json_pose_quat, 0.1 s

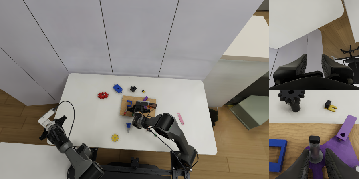R 363 -22 46, 81 -2 -59, -3 -100 -1, 22. L 146 488 207, 42 54 -73, -79 62 1, 32. Camera -95 6 1091, 49 0 -87, 3 -100 1
{"right": {"position": [0.363, -0.022, 0.046], "rotation": [0.002, 0.891, -0.018, 0.453], "gripper": 0.022}, "left": {"position": [0.146, 0.488, 0.207], "rotation": [0.327, -0.406, 0.837, 0.164], "gripper": 0.032}}

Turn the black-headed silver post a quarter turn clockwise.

{"right": {"position": [0.362, -0.021, 0.047], "rotation": [0.000, 0.890, -0.016, 0.455], "gripper": 0.023}}
